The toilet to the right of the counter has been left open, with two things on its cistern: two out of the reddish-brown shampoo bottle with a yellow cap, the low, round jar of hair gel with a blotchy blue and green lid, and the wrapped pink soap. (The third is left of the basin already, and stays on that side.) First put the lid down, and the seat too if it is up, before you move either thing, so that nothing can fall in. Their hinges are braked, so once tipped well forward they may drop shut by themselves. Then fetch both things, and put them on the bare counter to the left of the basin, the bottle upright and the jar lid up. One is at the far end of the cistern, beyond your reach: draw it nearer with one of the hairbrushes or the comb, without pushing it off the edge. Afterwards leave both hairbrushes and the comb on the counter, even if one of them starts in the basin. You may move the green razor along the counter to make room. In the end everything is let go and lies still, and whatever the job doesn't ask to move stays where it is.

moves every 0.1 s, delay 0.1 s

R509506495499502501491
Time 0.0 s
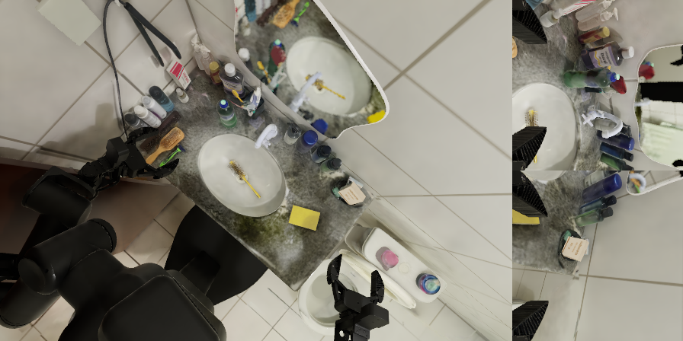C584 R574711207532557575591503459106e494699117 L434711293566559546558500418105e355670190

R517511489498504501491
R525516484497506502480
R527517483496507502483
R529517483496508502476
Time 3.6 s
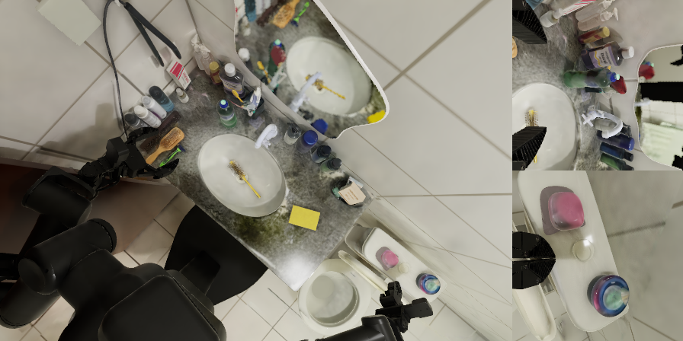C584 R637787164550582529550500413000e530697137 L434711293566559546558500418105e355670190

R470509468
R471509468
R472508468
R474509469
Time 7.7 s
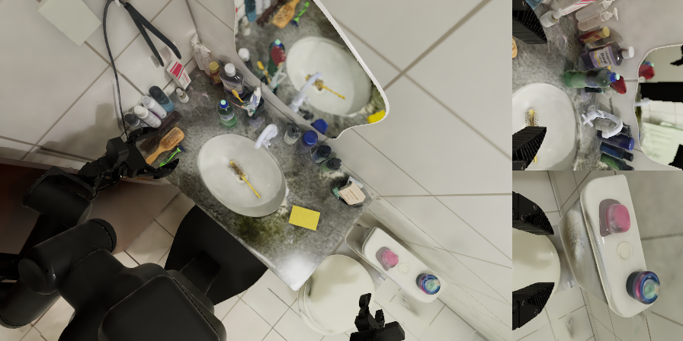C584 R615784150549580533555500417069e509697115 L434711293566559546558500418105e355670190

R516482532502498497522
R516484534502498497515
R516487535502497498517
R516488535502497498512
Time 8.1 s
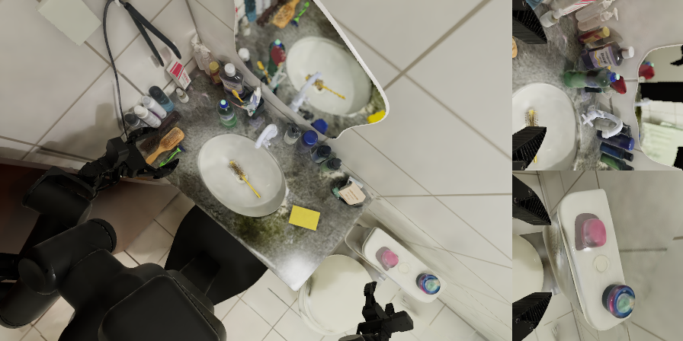C584 R621778162551578537558500419092e513698119 L434711293566559546558500418105e355670190

R510493521501499498507
R508497519501499499507
R508499520501499499500
R510496524
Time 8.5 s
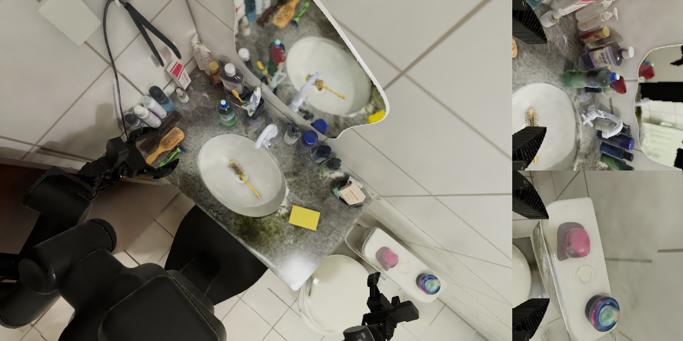C584 R625776171551576539560500420103e517698123 L434711293566559546558500418105e355670190

R506497514
R504499511501499499500
R503501510
R503500512
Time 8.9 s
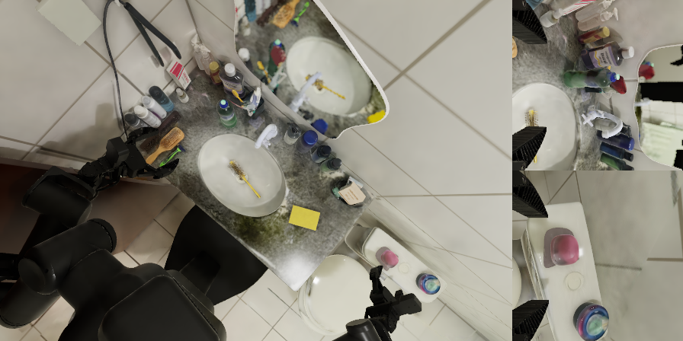C584 R628775177552575540561500421105e520699126 L434711293566559546558500418105e355670190

R504499511
R503500509501500499500
R502501507
R501501506
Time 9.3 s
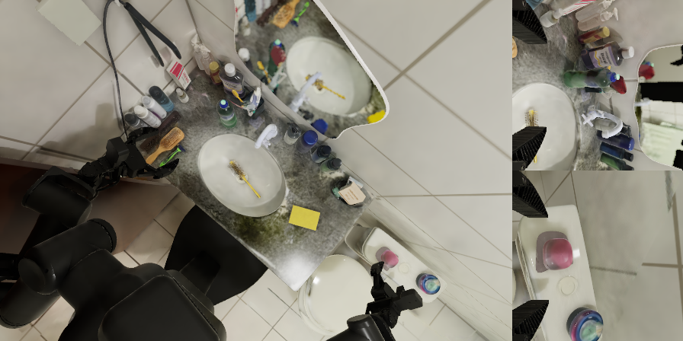C584 R629775181553575541561500421105e521699128 L434711293566559546558500418105e355670190

R502500507
R503499507
R501500505
R500500502
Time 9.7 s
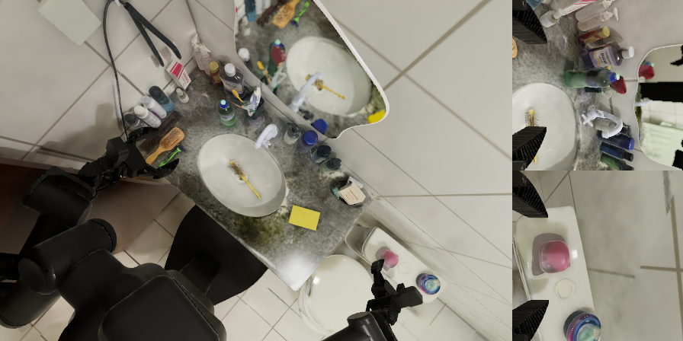C584 R630775183553574541562500421105e522699130 L434711293566559546558500418105e355670190

hold
hold
R504510504
R509519507500502500500
R510524509500504500500
